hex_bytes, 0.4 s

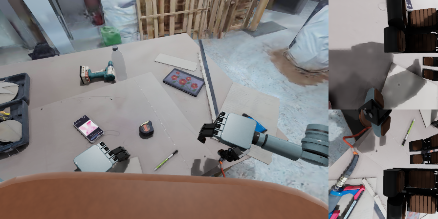R 204 544 258, 2 100 2, 62 0 -79, 58, tips -74 -68 112, -85 -135 118, -63 -149 116, -14 -81 61, 5 -92 52. L -196 670 205, -15 99 0, 35 5 94, 99, tips -76 61 116, -98 172 112, -73 184 109, -12 82 61, 8 92 53. Base. Camera 687, 2 79 61, 100 -3 0

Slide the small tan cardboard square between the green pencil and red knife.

8008008008008008009618008008008008008008008008008008008008008008007E87906678018098179D381A8827B68A46A282D8966A683B800800800800800800800800800
